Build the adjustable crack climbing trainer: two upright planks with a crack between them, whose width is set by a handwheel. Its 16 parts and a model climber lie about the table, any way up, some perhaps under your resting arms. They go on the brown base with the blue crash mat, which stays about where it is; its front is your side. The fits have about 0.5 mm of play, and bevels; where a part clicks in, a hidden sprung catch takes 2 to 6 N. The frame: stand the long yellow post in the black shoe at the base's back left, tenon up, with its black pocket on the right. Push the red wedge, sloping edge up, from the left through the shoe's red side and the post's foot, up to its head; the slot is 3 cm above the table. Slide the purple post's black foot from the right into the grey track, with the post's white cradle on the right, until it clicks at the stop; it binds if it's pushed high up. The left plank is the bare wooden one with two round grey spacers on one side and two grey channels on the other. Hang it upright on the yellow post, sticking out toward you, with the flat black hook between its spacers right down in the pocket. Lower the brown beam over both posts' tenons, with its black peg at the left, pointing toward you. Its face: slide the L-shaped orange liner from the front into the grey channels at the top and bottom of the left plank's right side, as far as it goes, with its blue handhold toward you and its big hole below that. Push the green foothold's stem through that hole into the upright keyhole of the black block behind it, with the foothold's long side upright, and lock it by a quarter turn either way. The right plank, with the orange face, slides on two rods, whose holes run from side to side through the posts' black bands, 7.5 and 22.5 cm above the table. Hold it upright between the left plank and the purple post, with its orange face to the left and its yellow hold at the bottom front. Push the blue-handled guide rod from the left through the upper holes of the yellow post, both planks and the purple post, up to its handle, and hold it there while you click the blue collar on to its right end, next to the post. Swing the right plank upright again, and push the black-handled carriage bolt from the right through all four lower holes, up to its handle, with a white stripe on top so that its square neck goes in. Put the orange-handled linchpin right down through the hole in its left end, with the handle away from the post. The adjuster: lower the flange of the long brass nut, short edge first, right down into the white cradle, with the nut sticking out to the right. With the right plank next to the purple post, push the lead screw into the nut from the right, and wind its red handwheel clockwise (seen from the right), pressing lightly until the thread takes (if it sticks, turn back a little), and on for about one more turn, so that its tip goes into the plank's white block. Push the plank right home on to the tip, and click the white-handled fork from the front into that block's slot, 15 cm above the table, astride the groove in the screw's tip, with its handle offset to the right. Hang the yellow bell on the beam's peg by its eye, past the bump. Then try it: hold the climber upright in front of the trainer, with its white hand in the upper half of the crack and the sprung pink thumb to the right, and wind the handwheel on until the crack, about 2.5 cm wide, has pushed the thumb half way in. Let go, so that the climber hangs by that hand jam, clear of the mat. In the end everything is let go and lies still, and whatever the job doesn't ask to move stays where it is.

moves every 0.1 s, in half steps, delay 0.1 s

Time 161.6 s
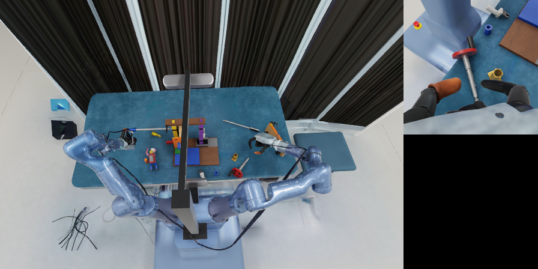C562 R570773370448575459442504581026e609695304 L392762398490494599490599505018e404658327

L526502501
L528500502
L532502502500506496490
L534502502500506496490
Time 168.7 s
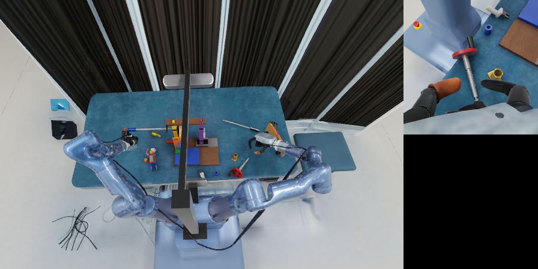C562 R570773370448575459442504581027e609695304 L393761398480484597495599516018e403661328

L510500505
L510504501
L510506499
L510506497
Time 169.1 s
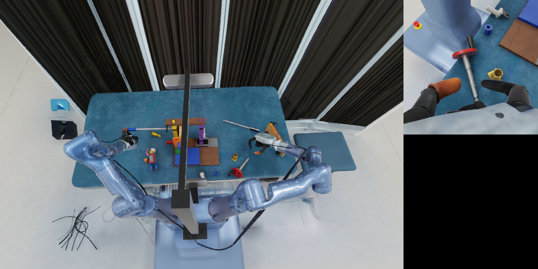C562 R570773370448575459442504581027e609695304 L393761398480483596495599517018e403661328

L510508493
L510506493
L510506495
L510502499
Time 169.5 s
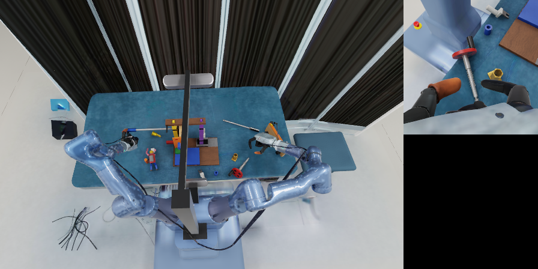C562 R570773370448575459442504581027e609695304 L393761397480483596495599517018e403661328

L510500499
L510498501
L510496505
L510494507
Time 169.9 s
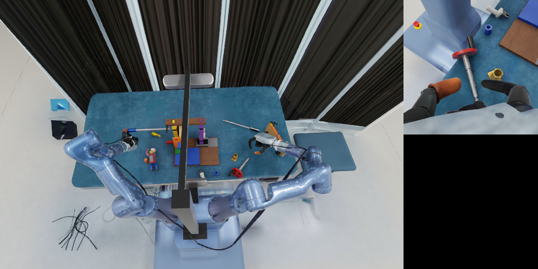C562 R570773370448575459442504581027e609695304 L393761397480484596495599516018e403661328

L509492511
L510496507
L510500503
L516502503
